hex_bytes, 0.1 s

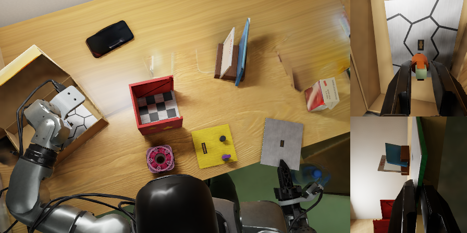R 294 936 49, -13 2 99, 0 100 -2, 4. L -293 864 153, -5 99 10, 72 10 -69, 17. Camera 942, 0 98 19, 100 0 0

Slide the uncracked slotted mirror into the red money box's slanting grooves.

7FC7BF81581B7FB7FEFFF800800800800800800FFF
